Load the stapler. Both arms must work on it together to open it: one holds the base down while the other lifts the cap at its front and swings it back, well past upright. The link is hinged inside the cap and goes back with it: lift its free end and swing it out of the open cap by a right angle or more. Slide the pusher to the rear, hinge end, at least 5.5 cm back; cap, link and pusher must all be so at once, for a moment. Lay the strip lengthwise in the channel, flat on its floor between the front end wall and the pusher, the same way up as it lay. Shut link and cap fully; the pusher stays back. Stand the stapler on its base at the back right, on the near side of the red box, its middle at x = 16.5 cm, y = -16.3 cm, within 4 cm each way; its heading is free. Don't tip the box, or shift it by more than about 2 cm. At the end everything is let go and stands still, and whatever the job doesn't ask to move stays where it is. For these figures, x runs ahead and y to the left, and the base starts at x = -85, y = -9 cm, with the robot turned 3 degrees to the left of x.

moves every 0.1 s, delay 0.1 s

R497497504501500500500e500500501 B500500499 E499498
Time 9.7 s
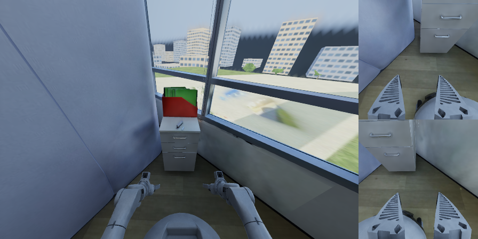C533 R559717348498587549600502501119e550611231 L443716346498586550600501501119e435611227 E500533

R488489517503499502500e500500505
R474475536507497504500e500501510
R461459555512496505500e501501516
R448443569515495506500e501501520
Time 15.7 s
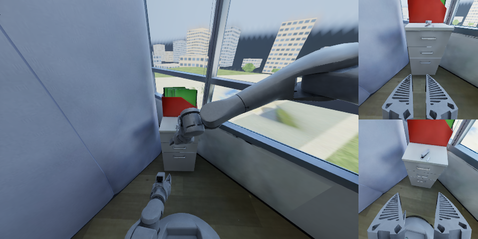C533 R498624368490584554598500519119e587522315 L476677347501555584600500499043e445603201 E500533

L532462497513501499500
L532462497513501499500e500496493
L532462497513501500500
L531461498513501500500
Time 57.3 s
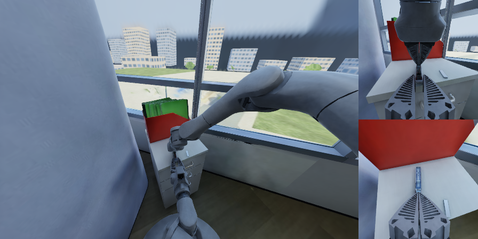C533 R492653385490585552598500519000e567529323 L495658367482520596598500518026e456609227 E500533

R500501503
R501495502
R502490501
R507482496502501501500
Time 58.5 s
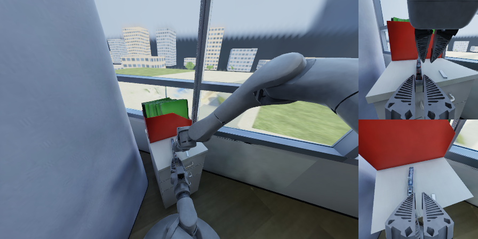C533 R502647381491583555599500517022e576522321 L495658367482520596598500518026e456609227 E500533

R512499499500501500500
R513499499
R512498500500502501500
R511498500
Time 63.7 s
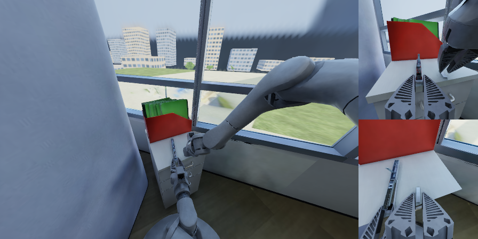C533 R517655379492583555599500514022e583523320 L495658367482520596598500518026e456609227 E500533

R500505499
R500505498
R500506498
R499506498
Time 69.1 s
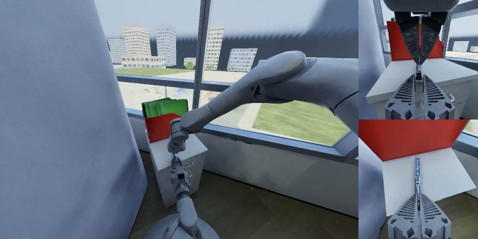C533 R495646372493591541598500518004e572523322 L495658367482520596598500518026e456609227 E500533

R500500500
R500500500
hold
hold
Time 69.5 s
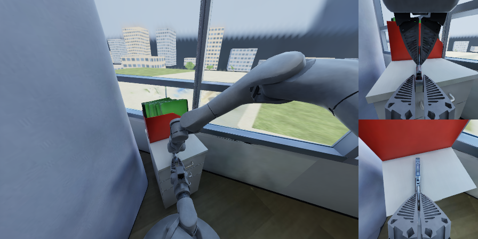C533 R495647372493591540598499518004e572523322 L495658367482520596598500518026e456609227 E500533

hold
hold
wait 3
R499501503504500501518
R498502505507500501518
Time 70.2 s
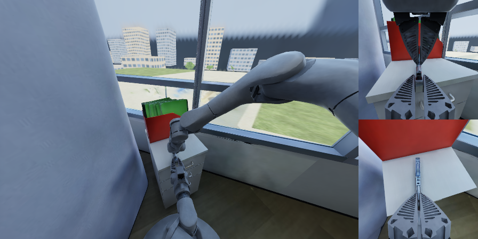C533 R494646372493590542598500517011e572523322 L495658367482520596598500518026e456609227 E500533

R499504504508499501511
R498504503507499501500
R499504501505500501500
R499504501504500501500
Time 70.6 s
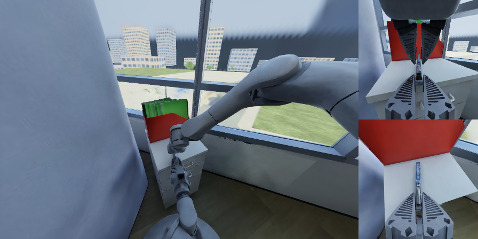C533 R493647374491586550598500517020e571525322 L495658367482520596598500518026e456609227 E500533

R499505501504499501500
R499505501504499501500e491498501
R499505500504500501500e489496501
R496501502504500501500
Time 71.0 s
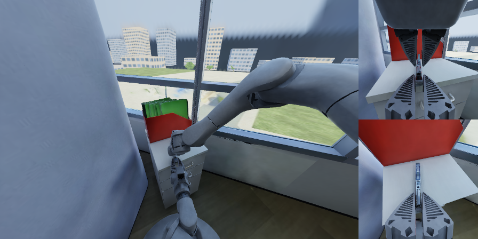C533 R494649375490583554598500517020e570525322 L495658367482520596598500518026e456609227 E500533

R497501502504499500500
R498502501504499500500
R499503499503499500500
R499504499503500501500e491498501
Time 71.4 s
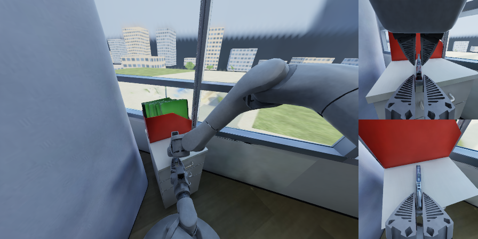C533 R493649376490580559598500518020e567525322 L495658367482520596598500518026e456609227 E500533

R500504500e490497501
R497501500
R499501502
R500502502
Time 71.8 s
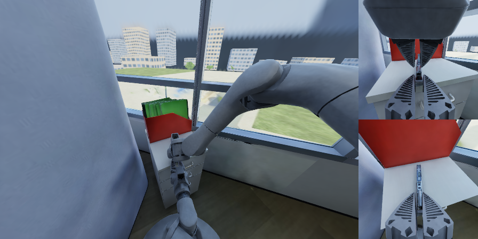C533 R493650375489579560598500518020e565525323 L495658367482520596598500518026e456609227 E500533

R500503501
R500503500
R500503500
R500502500
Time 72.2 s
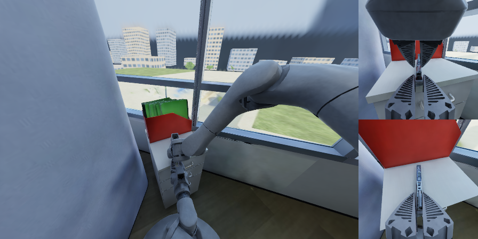C533 R493651376489579560598500517020e565525323 L495658367482520596598500518026e456609227 E500533

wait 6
R500501501495499499500
R500500501489499498500
R500496504488500498500
R500496505486500497500
R500497506484500497500e507509501
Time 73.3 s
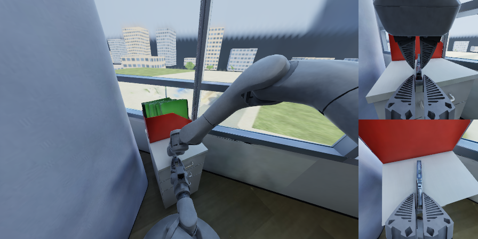C533 R493652375492589545598500518021e567524322 L495658367482520596598500518026e456609227 E500533

R500497506490500498500e508514501
R507504502490501498500
R503504500487500498500
R500501502487500498500
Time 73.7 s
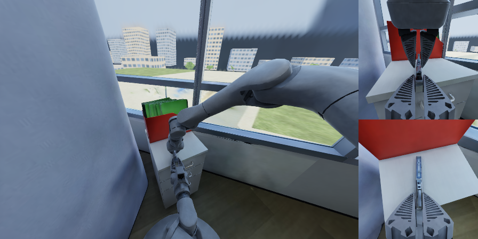C533 R493651376494595530598500518021e567528323 L495658367482520596598500519026e456609227 E500533

R498502500493500499500e495521500
R498503499e503520500
R504505498
R503502500
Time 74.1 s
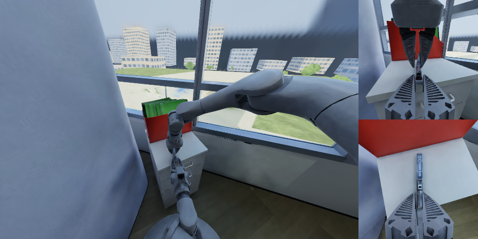C533 R492652376495597524598501518021e566533323 L495658367482520596598500519026e456609227 E500533

hold
hold
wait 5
R500500500500500500491
R500501500500500500491
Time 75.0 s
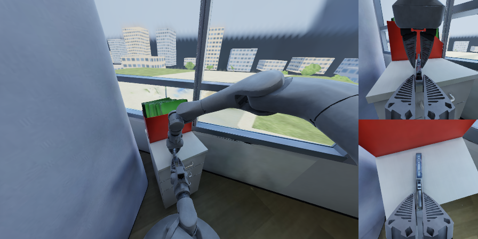C533 R493652376495597524598500518019e566533323 L495658367482520596598500519026e456609227 E500533

R500501500500500500495
hold
hold
hold
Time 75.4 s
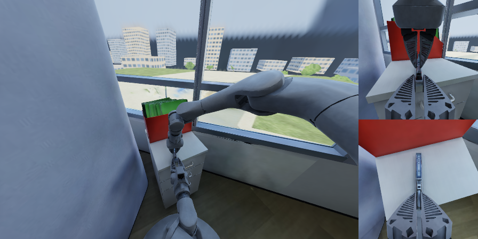C533 R493652376495597524598500518011e566534323 L495658367482520596598500519026e456609227 E500533

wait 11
R500502500
hold
R500502500500500500495e501507500
R500502500500500500495e501507500
R501502499
R500501498
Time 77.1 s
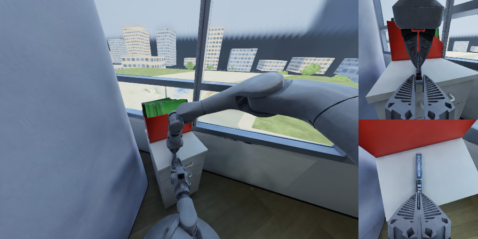C533 R492652377495597525598500518005e566535322 L495658367482520596598500518026e456609227 E500533

R500501498
R500501498
R500501498
R500501498
R500501498
R500501499
R500501499
R500501498
R500501498
R500501499
R500498499
R500495500
R500495500
R500496501
R500497501
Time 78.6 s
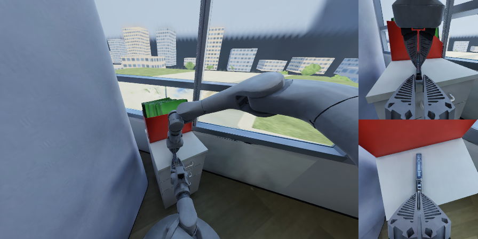C533 R493652376495597525598500518005e566535322 L495658367482520596598500518026e456609227 E500533

R500497500
R500498501
hold
hold
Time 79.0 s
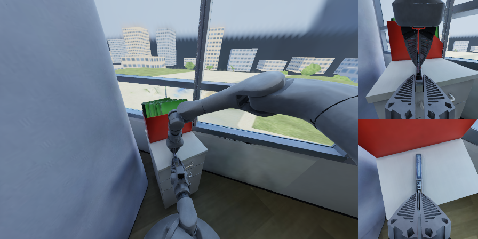C533 R493651376495597524598500518005e567534322 L495658367482520596598500518026e456609227 E500533

hold
R500495500
R500490500
R505492503500500503500
R510496507500500507500
R514499510500500509500
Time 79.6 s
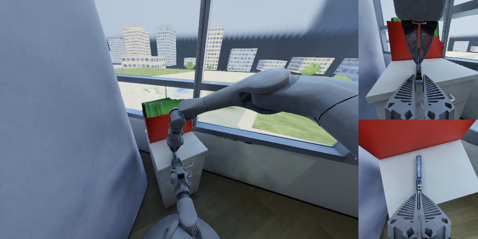C533 R493648377490597524598505518005e571532322 L495658367482520596598500518026e456609227 E500533

R515500509500500508500
R514503508500500507500e528510495
R514505507500501507500e526513494
R514510504499501507500
